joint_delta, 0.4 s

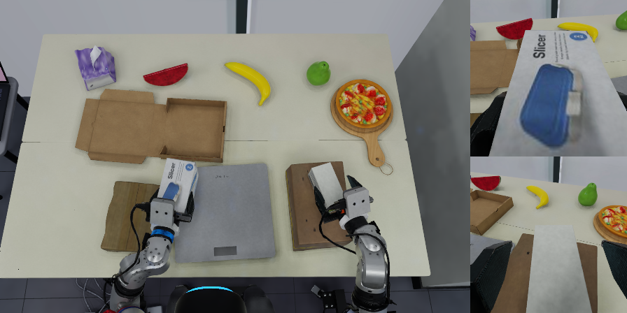R joints -9 -54 -35 -18 53 52 23, 322 -275 192, 92 26 -28, 27 -96 -1, 81. L joints -30 29 3 -45 -79 71 56, 327 99 159, 93 -19 -31, -20 -98 1, 71. Camera 65 -31 1081, 36 -2 -93, -4 -100 0

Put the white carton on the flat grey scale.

R500500500500500500500501 L532394317464664449573489
